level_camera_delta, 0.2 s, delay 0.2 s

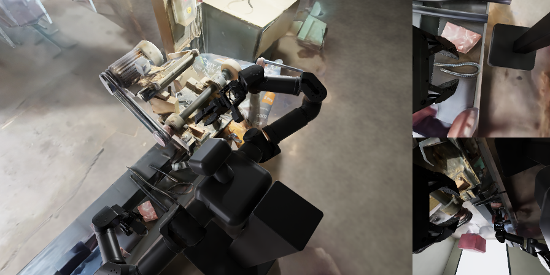R -34 1037 667, -68 68 -28, -60 -73 -33, 66. L -386 1448 264, 8 100 -5, -54 0 -84, 61. Camera 1467, 0 87 50, 100 0 0

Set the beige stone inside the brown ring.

R500500500500500500501 L496410502501499500501
